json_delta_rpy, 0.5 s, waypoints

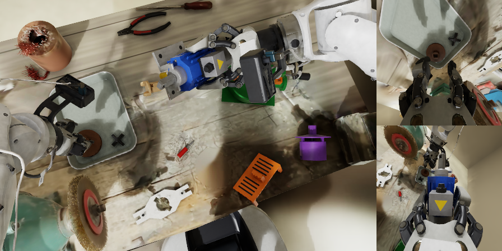R 523 17 273, 10 96 -27, 82 8 57, 65. L 507 289 99, 11 -17 -98, -74 -67 3, 40. Camera 344 107 703, 19 -11 -98, -31 -95 4

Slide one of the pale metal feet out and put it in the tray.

{"right": {"position": {"x": -5.0, "y": -0.4, "z": -1.0}, "rotation": {"roll": 0.7, "pitch": -6.2, "yaw": 4.6}, "grip": 0.20}, "left": {"position": {"x": 10.7, "y": -52.1, "z": 59.4}, "rotation": {"roll": -9.4, "pitch": -2.0, "yaw": -2.0}, "grip": 0.20}}
